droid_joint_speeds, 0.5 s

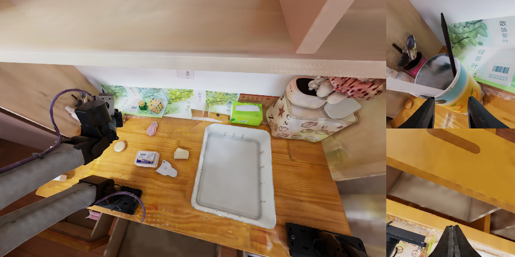R joints 161 125 81 -80 8 -37, -230 -246 215, 58 -4 -82, -28 93 -25, 0. L joints 0 61 19 14 -40 11, 293 457 345, 68 64 -35, 47 -75 -46, 29. Camera 52 5 744, 46 17 -87, 19 -98 -9

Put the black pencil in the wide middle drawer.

[-0.03, 0.57, 0.57, -0.09, 0.10, 0.37, 1.00, 0.04, 0.40, 0.10, 0.35, 0.02, 0.01, 0.68]
